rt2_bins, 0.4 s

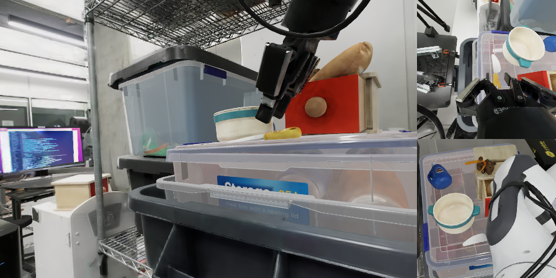R 596 -82 297, 11 52 -85, 99 4 15, 44. Camera 273 -235 269, 75 66 -2, 66 -75 -5

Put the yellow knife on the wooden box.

0 128 129 119 128 129 128 124
